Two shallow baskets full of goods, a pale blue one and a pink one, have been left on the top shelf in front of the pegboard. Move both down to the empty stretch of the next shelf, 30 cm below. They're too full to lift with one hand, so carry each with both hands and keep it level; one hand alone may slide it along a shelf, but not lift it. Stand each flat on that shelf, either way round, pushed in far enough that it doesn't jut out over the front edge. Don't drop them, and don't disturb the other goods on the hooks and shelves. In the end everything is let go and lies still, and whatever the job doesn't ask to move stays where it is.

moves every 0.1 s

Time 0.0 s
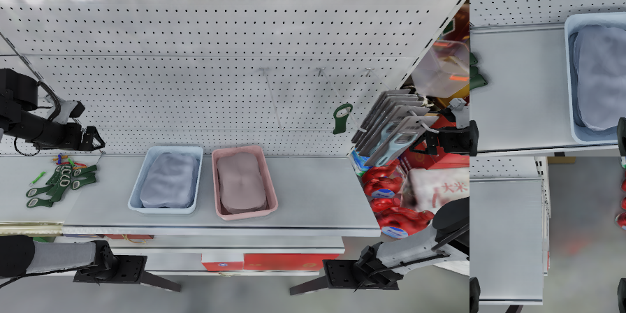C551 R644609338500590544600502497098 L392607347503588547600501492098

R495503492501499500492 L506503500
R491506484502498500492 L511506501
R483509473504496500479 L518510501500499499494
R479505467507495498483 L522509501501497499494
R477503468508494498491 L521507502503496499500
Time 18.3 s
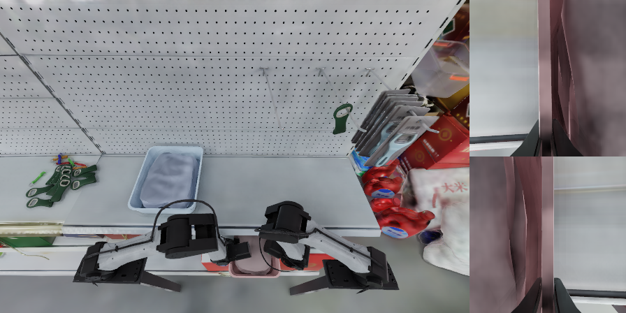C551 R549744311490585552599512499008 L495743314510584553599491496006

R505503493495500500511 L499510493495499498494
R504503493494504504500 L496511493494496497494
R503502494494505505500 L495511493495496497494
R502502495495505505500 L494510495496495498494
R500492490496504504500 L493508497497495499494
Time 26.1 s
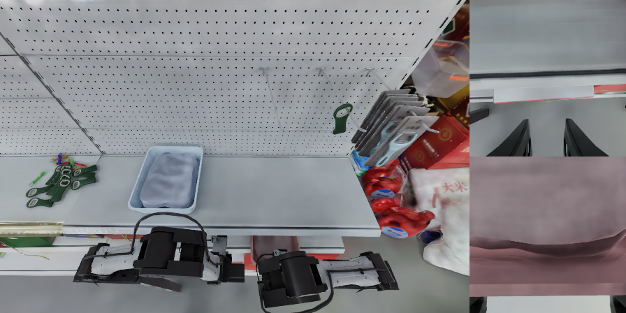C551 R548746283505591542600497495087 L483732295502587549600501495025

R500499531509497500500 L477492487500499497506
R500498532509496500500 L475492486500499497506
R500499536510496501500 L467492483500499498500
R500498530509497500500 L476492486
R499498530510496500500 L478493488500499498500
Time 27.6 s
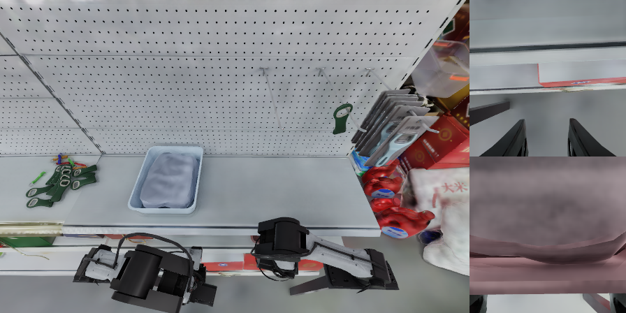C551 R549746306504582557600496498087 L460730285501586550600502494031

R497497515506499502500 L494496496
R497497512505499502500 L495496497
R497497509505499502500 L495496498
R497498507504499501500 L495496499
R498498506504499501500 L495496499
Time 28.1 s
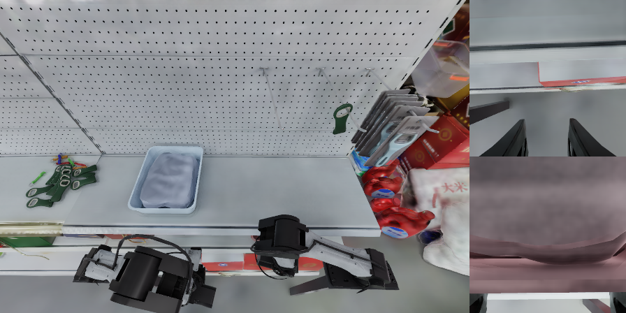C551 R549745308504581559600496498087 L459730285501586550600502495031

R498498506504499501500 L495496499
R498498506504500501500 L497496499
R498498505503500501500 L497498498
R498498503 L498500498
R498499502 L497501498
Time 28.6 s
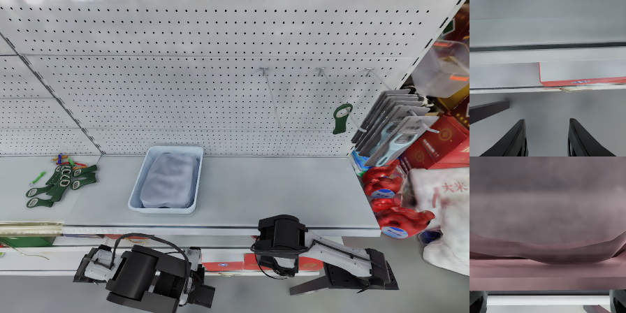C551 R549745309504579561600496498087 L459728285501586550600502495031

L498501499
L498501499
hold
hold
hold
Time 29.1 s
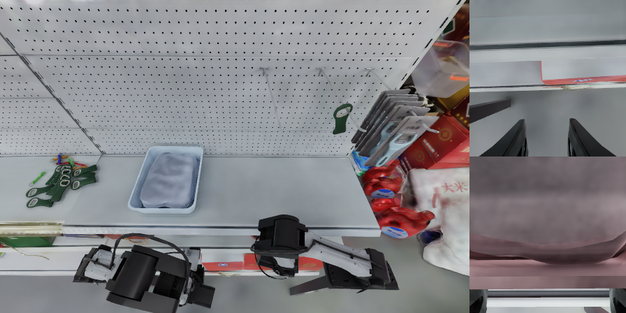C551 R549745310504579562600497498087 L458728284500587550600502495031

hold
R498498490 L500493500
R496496481 L499485500500500499500
R492492470499501500484 L499475500
R489487460498501500484 L500469499499500498500
R489484460498502501491 L499470499
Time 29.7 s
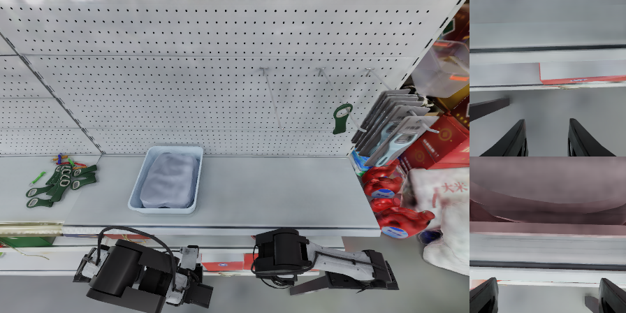C551 R546744303502579562600497501072 L458722284502587549600500495031

R485472457494504501482 L496461500499500499500
R484462454491506500482 L493452500500500499500
R482449455487506500476 L492443500500500499500
R484443456485506499485 L492440500500500499500
R493437466486505498486 L488441501
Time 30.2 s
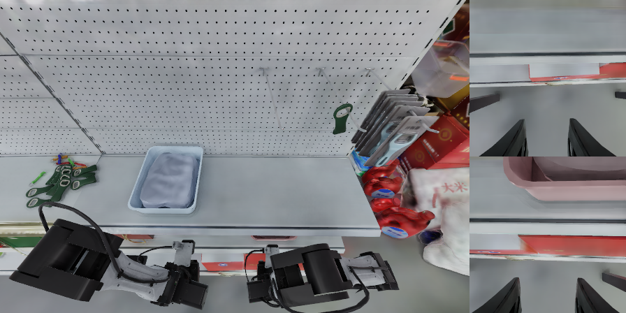C551 R532726286494583555600506500039 L460699283510588547599491495031

R503434473488504496494 L483442502501500503500
R512431482491503496500 L483442502501500504500
R518429487494502496500 L487440502501500503500
R522429492495501496500 L488439503501500502500
R522429493496501497500 L486439505501500502500
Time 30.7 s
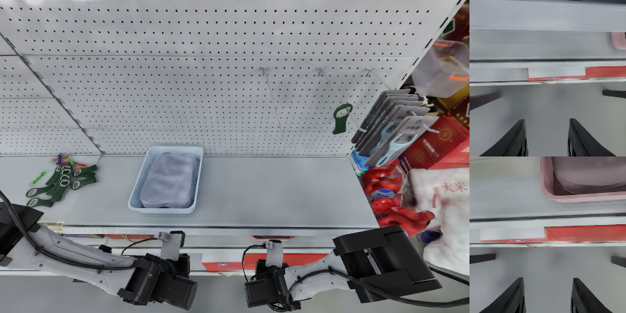C551 R528696282489586550599514497034 L457675283514588546599487495031

R522429494497500497500 L479443514501500502500
R521429494497500497500 L475447522
R515436497498500497500 L473461528501500504500
R511444500498500497500 L474473530501502504500
R511452502498500496500 L477482529501503504500
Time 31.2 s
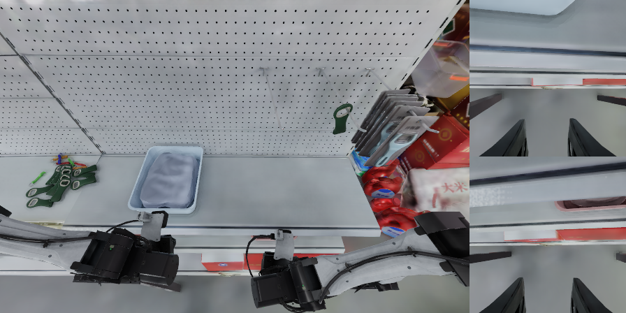C551 R528671282484586549598520497034 L449657292514588546599485499031

R512466502498500495500 L484488521501505504500
R506469510498499496500 L484495522501505504500
R499469517498499497500 L483500525500506504500
R492466523498499499500 L480501531500504503500
R492472514497497500500 L490499522500506501500
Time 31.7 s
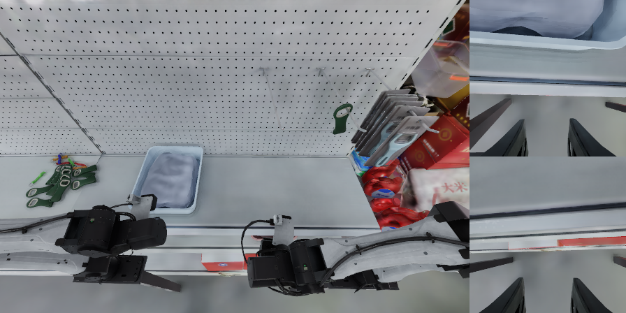C551 R526659289486585550598519494034 L439655303510588546599488502031

R490480516497496500500 L494500521501507501500
R487487520497496499500 L495501524501508500500
R481488528497497499500 L490501531501506499500
R481492520496496500500 L495499525502507498500
R479497519496495499500 L498498525502508498500
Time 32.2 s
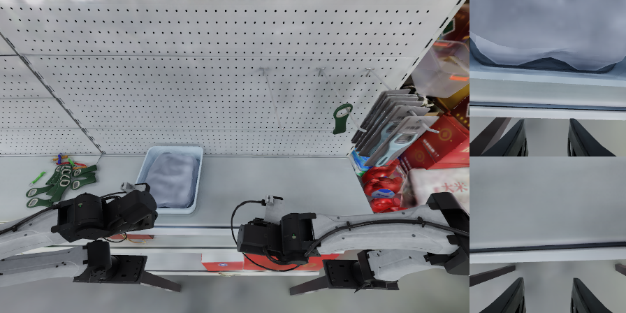C551 R522655300488585551598517494034 L432656311508589545599490503031

R476499521496495500500 L498499528502509498500
R470499527496495501500 L493499535502507498500
R474499520496495502500 L498497529503508498500
R473498520496495503500 L500496529504509497500
R471497522496495503500 L499496532504509497500
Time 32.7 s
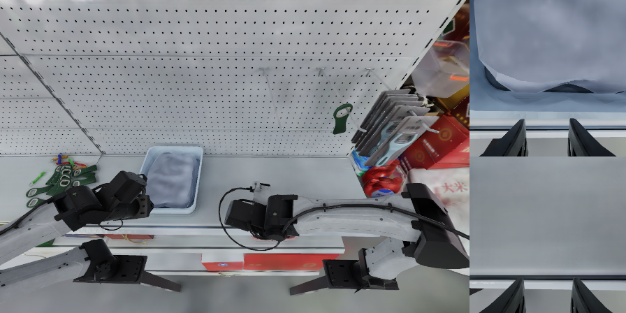C551 R515657313490586550599515495034 L425657321508590543599490502031

R467497528496496503500 L492497538504507497500
R473497521497496503500 L497496533504508497500
R473498520497495503500 L498496534505509497500
R473498521496495503500 L498493537506509497500
R468498529496496504500 L492491544507507497500
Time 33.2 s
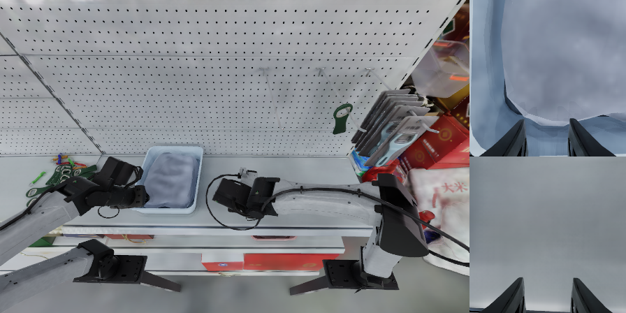C551 R507657324490586550599515495034 L419659328508592539600490502031

R473498523497497504500 L496489540508507497500
R474498521497496503500 L497486543510507497500
R472498521497495503500 L495485546510507497500
R468497527496496503500 L490485550510505497500
R477499522496496502500 L492485545510505497500
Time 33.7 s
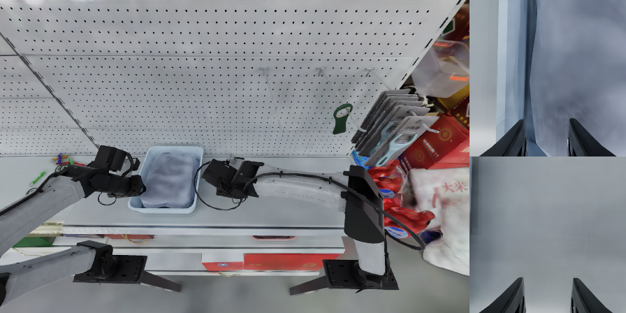C551 R496658339487585550598517495034 L412661339509592537599489502031

R479500519496496501500 L494485543510506498500
R481501515495496500500 L494486541510506498500
R478499516496496501500 L493487541510505498500
R482501514496496500500 L493487538510504499500
R488501508495496500500 L496487534510504499500
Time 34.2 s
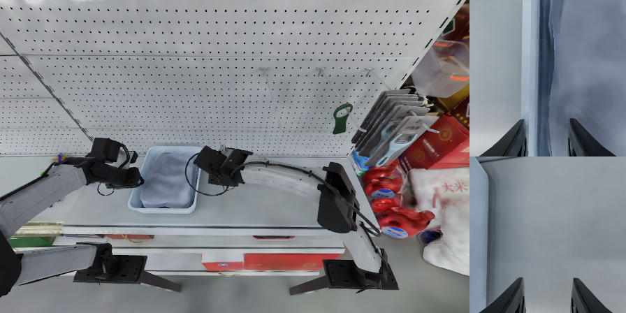C551 R490658350487585551598517496034 L409661347511592537599488500031

R489500505495497500500 L496486532510504499500
R490500502495497500500 L496487530509503499500
R490500501496497501500 L497487529509503499500
R492501499496497501500 L498487528509503499500
R493501500496497501500 L498487527509503499500
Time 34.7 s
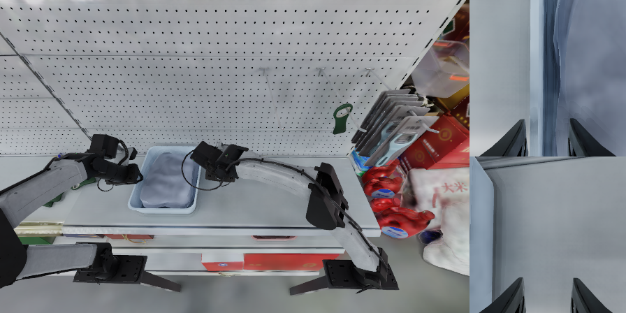C551 R487659353488586550599516496034 L407661351512592538599488499031

R491500501496497501500 L497488527509502499500
R491500502496497501500 L496488527508502499500
R493500498496497501500 L497488525508502499500
R496501495495497501500 L499487523509502500500
R496500493495497501500 L500488521509503500500
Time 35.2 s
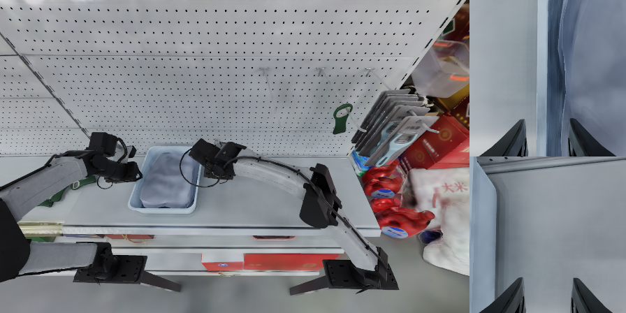C551 R486659356488586550599516497034 L406661353512592538599488499031

R495499493496498502500 L500488521508503500500
R495499494496498502500 L501488520508503500500
R495500494496498502500 L500488520508502499500
R496500495497498502500 L500490517507501499500
R497500496498499502500 L500494512505501499500
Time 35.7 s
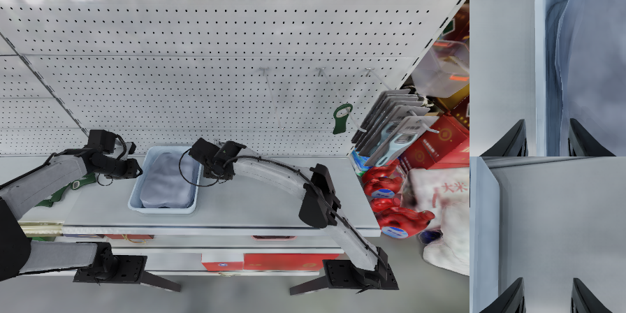C551 R485659355486587547599517497034 L406659356513590543599487497031

R498500497 L500497507503501500500
R499500498 L500499503
hold
hold
hold
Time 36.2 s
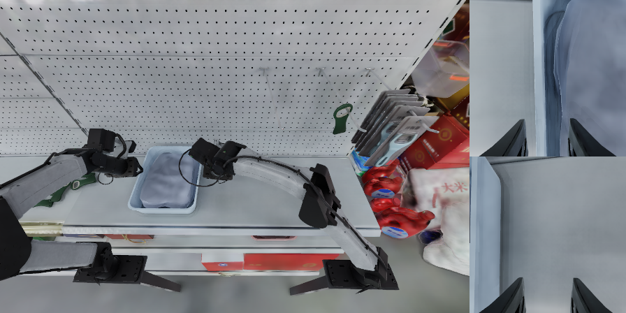C551 R485659354486588546598517498034 L406658358513589545599487495031

hold
hold
R499497501
R499497501
R499497501
R499497501 L500508499
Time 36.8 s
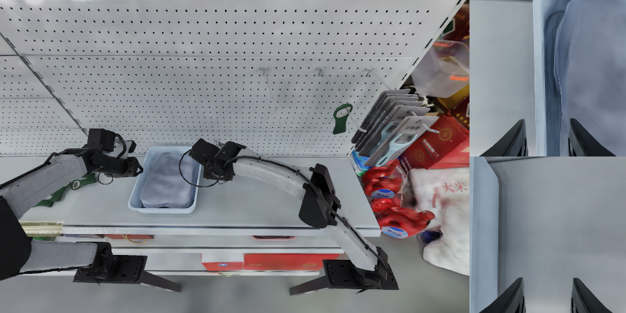C551 R485659354486588546599517498034 L406658358513588545599487495031

R500497501 L500515499
R500497501 L501527499501500500495
R501497501 L501538497500500500495
R501497501 L501537497500500500494
R500497500 L501528501
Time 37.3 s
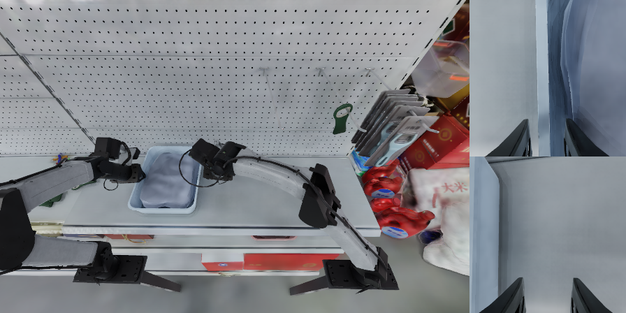C551 R485659354486588546598517498034 L406667357513589543599487495026

R500497500 L501514503504500500491
R500497500 L501508502503500500492
R501497501 L501505499
R500497501 L501505498
R500497500 L501506496
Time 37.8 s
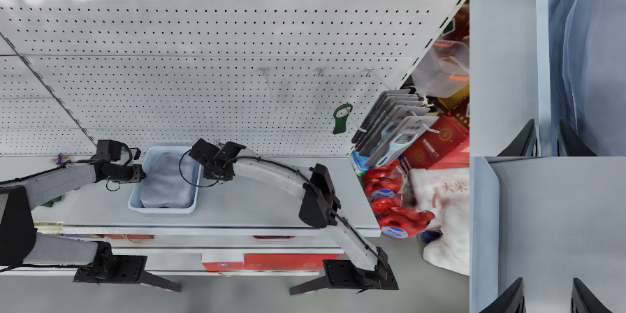C551 R485660354486588546598517498034 L406669359513587547599487495017

R500497500 L501506495
R500498500 L501506494499500500483
R500498501 L501504496499500500483
R500498500 L500502498499499500494
R500498500 L499502498499500501494
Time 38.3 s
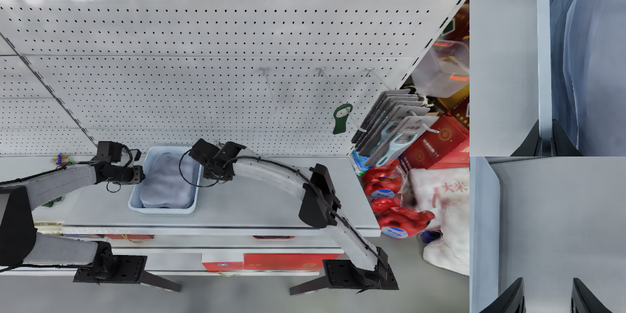C551 R485659354486588546599517498034 L407670358514587547599486495006

R500498500 L498502498499500501494
R500498500 L503502498
L508502498
L518502498
L527502497
L532502497
L529502498
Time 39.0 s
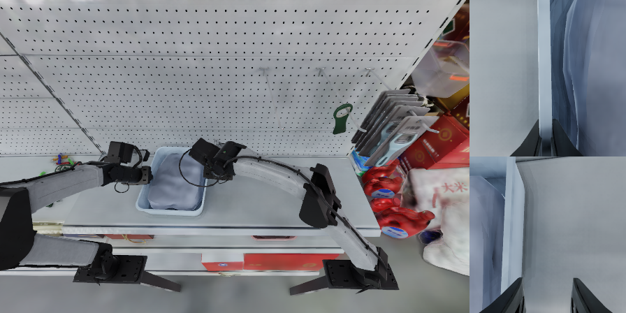C551 R485659354486587546598517498034 L416670357516587546599486492006

L521502499499496501494
L516502500499496501494
L514502500499496501494
L513501501499497501494
L511501501499497501494
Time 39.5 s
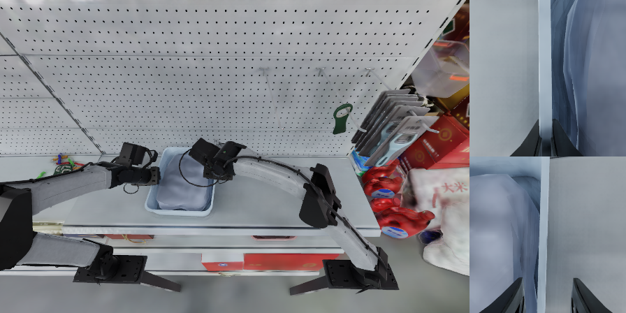C551 R485659354486587546598517498034 L423670357515587547599486494006

L509501501498498501494
L506501501
L507501501
L507501500
L509501500
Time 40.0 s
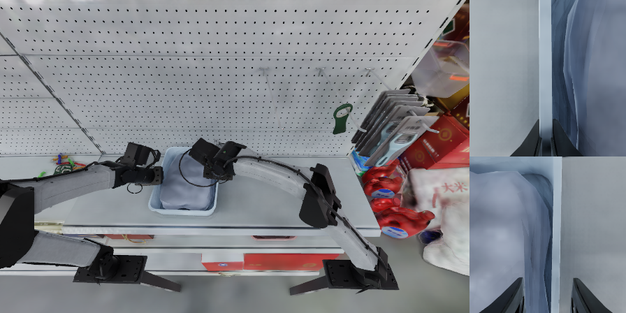C551 R485659354486587546598517498034 L426670357515587548599486495006

L507501500
L504501500
L501501499
L501502499498499502514
L501501499498499502514
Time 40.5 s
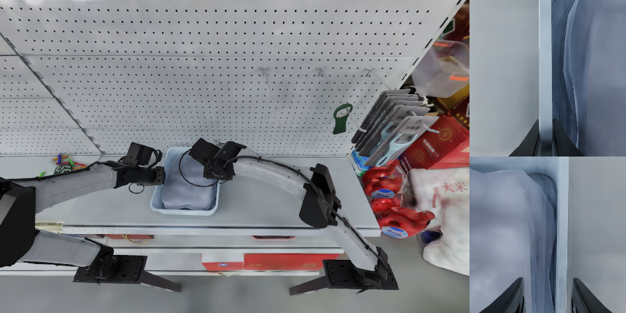C551 R485659354486587546598517497034 L427671357514587547599487494013

L501501500498499501512
L500498502
L500495504
L500495504
L500496503
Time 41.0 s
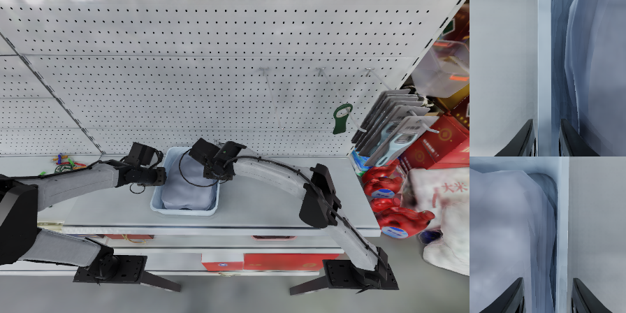C551 R485659354486587546598517497034 L427671356513588546599488495019

L501498502
hold
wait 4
R501508499 L500499500
R502516498500500499500 L500499499
R503527497500501497492 L500499498501501500500
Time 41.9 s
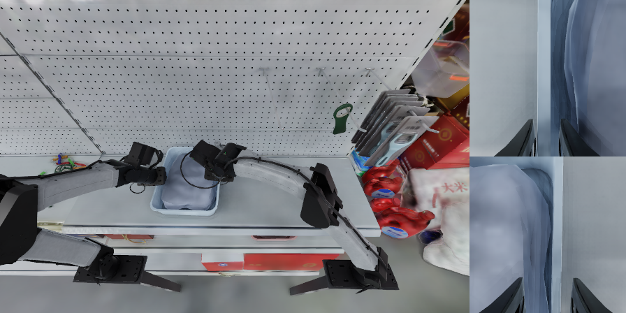C551 R486662354487588546599516497033 L428671357513588546599488495019

R500531498500501497492 L500499498
R498524499501501498495 L499499497
R497524499 L499499497
R497527497500500497500 L499499497
R498524497500500497490 L499500496
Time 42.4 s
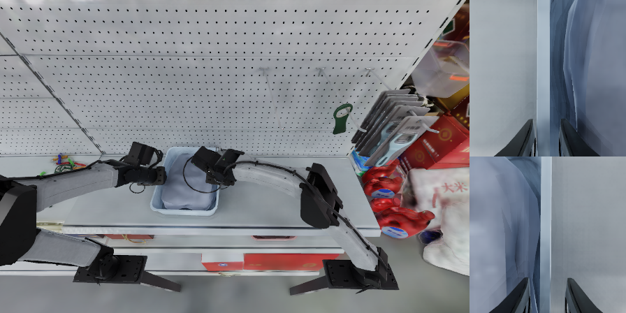C551 R487667353489588547599514496024 L428671357513588546599487495019

R497519498500500498490 L499500496
R498520498499500497495 L499501496
R500520498499500497500 L499502497
R500520498499500497500 L500502498
R500520498498500497500
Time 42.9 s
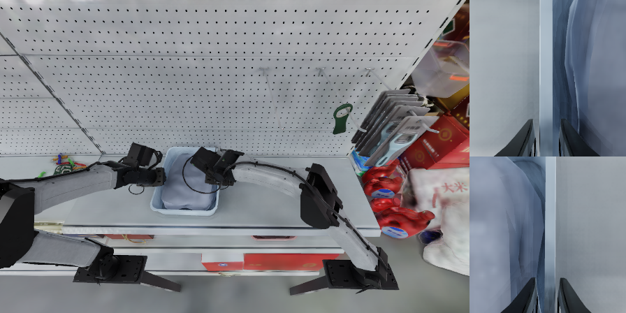C551 R486667354489587548599515496017 L427671356513588546599487495019

R500519498498500497483 L500500500500501500480
R500517498498500497483 L500500500500501500480
R500509498499500499494 L500500500500501500493
R500509498499499498494 L500500500500501501494
R500509498499498498494 L500500500500501501494
R500509498
R500503498 L499495500
R500499497 L499490499
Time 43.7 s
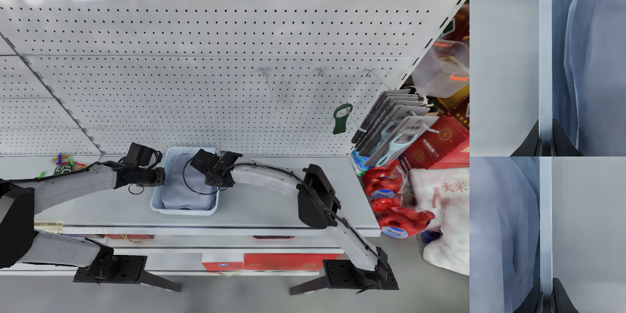C551 R486669353490588547599514495007 L427671356514588546599487495006

R500491490 L499483492
R501484483 L500477486
R504485485499499497494 L503479488
R507486490501499496494 L506483494
R511487495501499495494 L511488500501502497494
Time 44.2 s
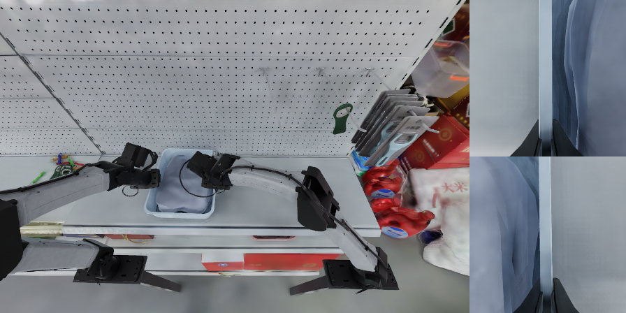C551 R483669350487588545598518495007 L424668351510589545600491497006

R512487498502499495494 L512488503502502496494
R512487498502499495494 L512488504502502496494
R512487499502499495494 L512488504502502496494
R511487499502499495494 L511488504503502497494
R510488500502499496494 L510489505503502497494
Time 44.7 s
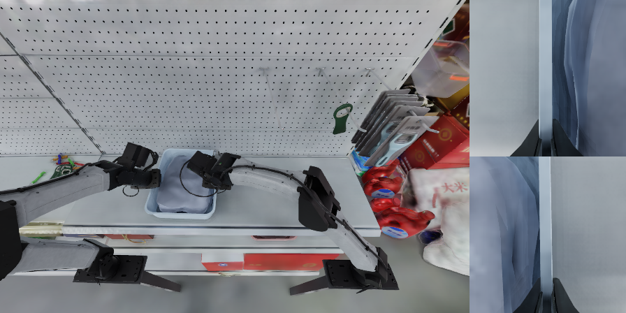C551 R484667349488588545599516494007 L425667351511589544599490497006

R507491501502499496494 L507491505503502497494
R504496501502499497494 L504494505502502498494
L502497503
L501498503
L501498503
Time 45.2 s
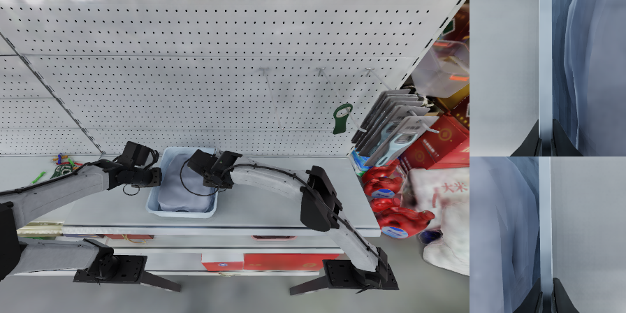C551 R485665350490588546599515494007 L426665352512588545599488496006

L501498502
L501498502
R501502499 L501499502
R501502499 L501499502
R500502499 L501499502
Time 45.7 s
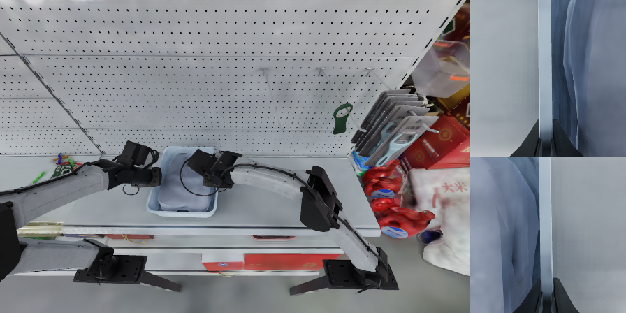C551 R486665350490587547599514495007 L426665352513588545599488495006

R500503499 L501499502
R500503498 L500499502
R500503498
R500503498
R504503490 L505499493
R508502482 L509499485
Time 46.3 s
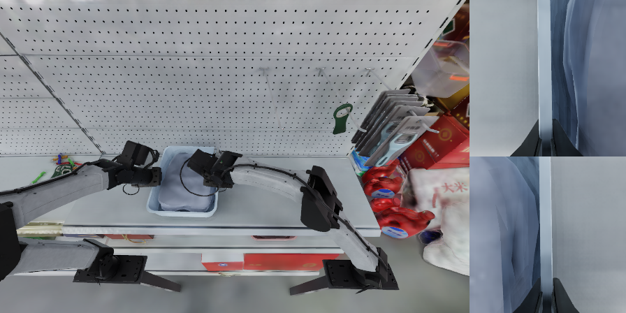C551 R486664350490587548599514495007 L427665352513588545599488494006

R515502469498499500493 L515499472
R518502460497498500493 L518499461
R515505460496498500493 L515502461
R514506460496498500493 L514503460498497501494
R514508459495498501493 L514504460498497502494
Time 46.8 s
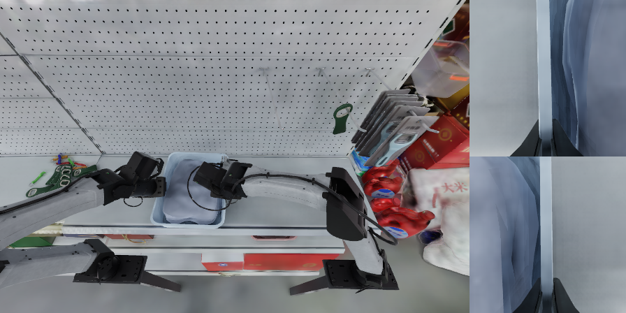C551 R493662338492587549599513495007 L434662340515588546599487493006

R517508455495498501493 L516505457498497502494
R511507464496498502493 L511505466499497501494
R510506465496498502493 L510505467499497501494
R511506464496499502493 L511504465500497501494
R515505458495499502493 L514504460499497501494
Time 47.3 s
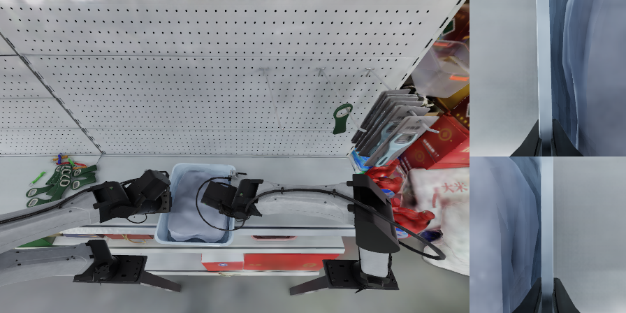C551 R501662322492587548599512496008 L442662324514588544599488493006

R511505466496499502493 L510504468500497501494
R511505466496499502493 L511503469500497501494
R512503465496499503493 L512502468501497501494
R516502459496500503493 L516501463501497502494
R512501468496500503493 L512500473501497502494
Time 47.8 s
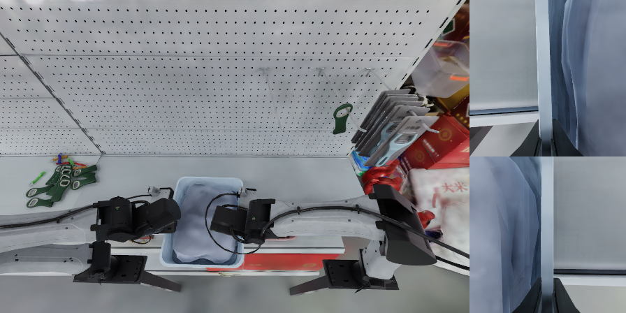C551 R508662308491588546599511497008 L449662309515589543599487494006

R513500468496500503493 L512498474501497502494
R512500467497500503493 L512498472502497503494
R516500460497500503493 L516498466502497503494
R513499468497501502493 L512498474503497502494
R512499469497501502493 L512499476503497502494
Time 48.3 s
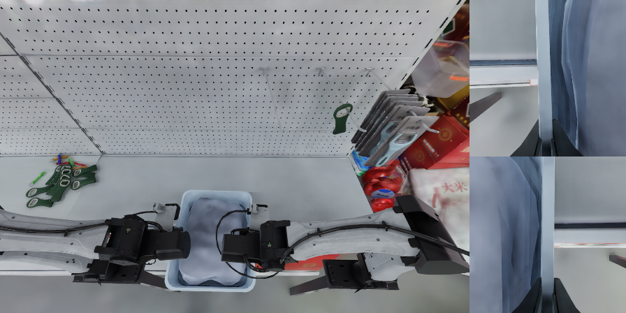C551 R514662294491589545599511498008 L455661295514590541599487495006

R512499468498501503493 L513499474504497502494
R517499463498501503493 L517498469504498502494
R513498470498501503493 L513498477505498502494
R513497471498501503493 L513497478505498501494
R513498469498501503492 L514497477505498502494
